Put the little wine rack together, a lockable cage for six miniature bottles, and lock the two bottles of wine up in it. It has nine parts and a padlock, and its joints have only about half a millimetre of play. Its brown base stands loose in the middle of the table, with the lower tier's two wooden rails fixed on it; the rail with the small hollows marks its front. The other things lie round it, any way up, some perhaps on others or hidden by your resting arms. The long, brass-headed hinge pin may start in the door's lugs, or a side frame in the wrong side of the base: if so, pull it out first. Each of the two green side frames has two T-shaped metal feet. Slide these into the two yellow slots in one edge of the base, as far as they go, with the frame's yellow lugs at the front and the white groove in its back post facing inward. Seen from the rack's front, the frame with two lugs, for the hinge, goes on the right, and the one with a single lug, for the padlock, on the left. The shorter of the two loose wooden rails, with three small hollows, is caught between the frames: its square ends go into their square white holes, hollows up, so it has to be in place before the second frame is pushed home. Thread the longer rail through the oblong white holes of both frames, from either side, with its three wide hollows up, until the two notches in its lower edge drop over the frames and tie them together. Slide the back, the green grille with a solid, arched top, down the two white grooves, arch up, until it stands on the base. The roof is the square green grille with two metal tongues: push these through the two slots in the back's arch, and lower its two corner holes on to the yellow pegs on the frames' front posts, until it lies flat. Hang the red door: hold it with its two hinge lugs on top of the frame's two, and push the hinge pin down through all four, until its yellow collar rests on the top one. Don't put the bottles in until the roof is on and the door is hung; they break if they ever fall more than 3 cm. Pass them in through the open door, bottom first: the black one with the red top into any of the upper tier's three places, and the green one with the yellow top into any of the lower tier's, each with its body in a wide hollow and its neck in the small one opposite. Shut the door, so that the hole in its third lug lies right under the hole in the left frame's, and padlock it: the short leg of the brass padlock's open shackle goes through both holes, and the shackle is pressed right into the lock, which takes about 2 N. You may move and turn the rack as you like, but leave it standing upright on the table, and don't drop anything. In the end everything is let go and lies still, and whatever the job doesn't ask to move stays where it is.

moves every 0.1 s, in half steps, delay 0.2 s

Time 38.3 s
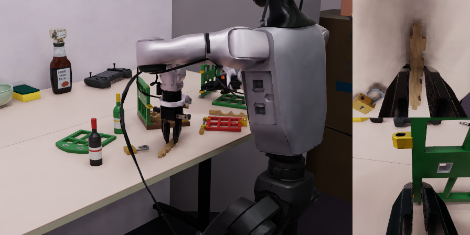C519 R522606639417526549550499586010e584585579 L497614533499600500594501466015e487548503

R499500499500500500491 L504500499499500499486
hold
hold
hold
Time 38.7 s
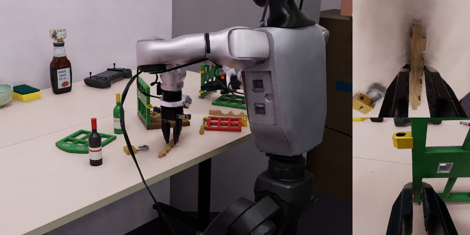C519 R522606639417526549550499586010e584585579 L498614533500600500594500467015e487548503

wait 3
L501480501503498497490
L503460503504494496490
L503458514514488486490
L507466524523482478490
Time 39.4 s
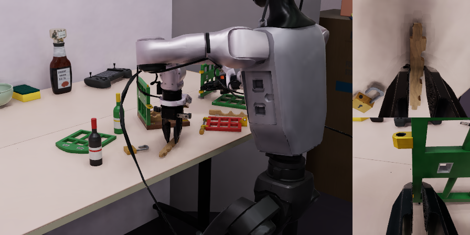C519 R522606639417526549550499586010e584585578 L498612533501600500595499468015e487547502

L505472534529478475490
L502472542530478476490
L502472542530476474490
L496470542532476475490
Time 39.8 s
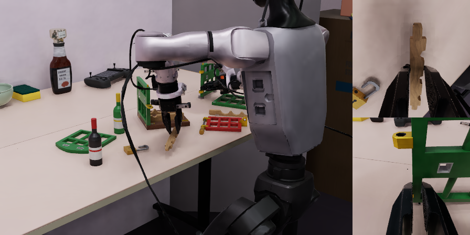C519 R522605639417526549550499586010e584585578 L501607536517598513597486480015e488544496

L498470544532476475490
L499468545532476475490
L501468547530474474490
L502466545529474472490
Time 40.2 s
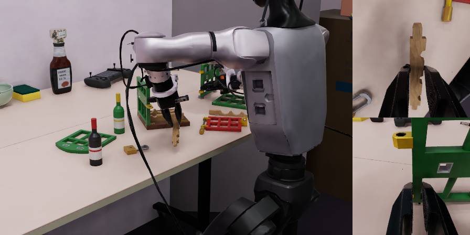C519 R522605639417526549550499586010e584585578 L501603542529591531596473491015e488544491

L501466547532474472490
L501464547532474472490
L498464547532474472490
L496464548530474474490
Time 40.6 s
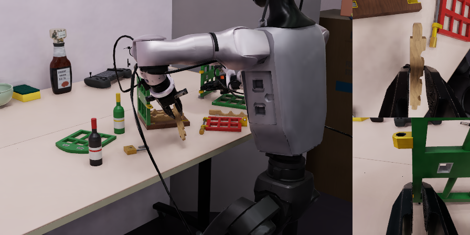C519 R522605639417526549550499586010e584585578 L503599548538579549590456501015e489545488

L492466547529474472490
L489464546529474472490
L486466546532474472490
L485466545532474472490e506536492
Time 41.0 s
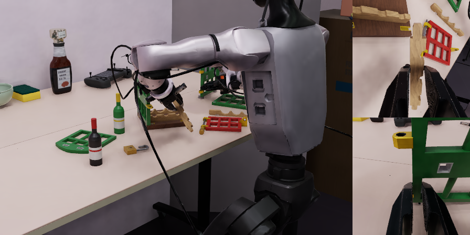C519 R522605639417526549550499586010e584585578 L503595555542563565580440506015e490549486

L485464545530472474490e512560489
L481458546532472475490
R500482497 L477456542530472476490
R500462494500498500491 L475462535529472478490
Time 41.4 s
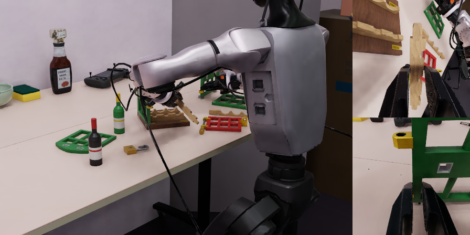C519 R522605639417526549550499586010e585585578 L503593562541544580565425508015e492557485

R499458482500492500491 L478468529527470476490
R498462472500488503491 L480470528527470476490
R497470448500482503491 L480472522523468475490
R494468431500474503491 L480478517517466475490
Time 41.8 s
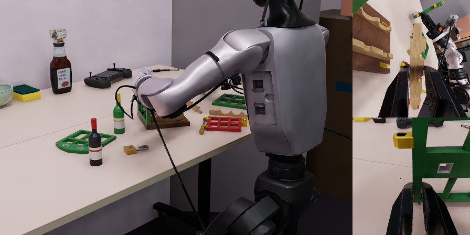C519 R523601636416527546547498588010e587586578 L502590568533525591549413506015e497570484

R492466419501470501491 L483482508513470479490
R492466416500468503491 L484482504510474485490
R493470418500470503491 L487486501509476486490
R494476416500468503491 L489488503509476486490
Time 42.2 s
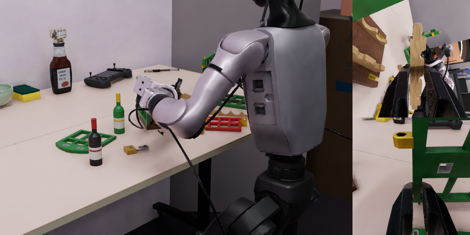C519 R522597624409528532533498594010e593587575 L500589570518514597533406507015e506580484

R494480414500468503491 L490490501509474486490
R494482416500470503491 L493490501509476486490e552534508
R496486415500470503491 L494492500510476487490e561536511
R497492414500468503491 L492498497509476489490
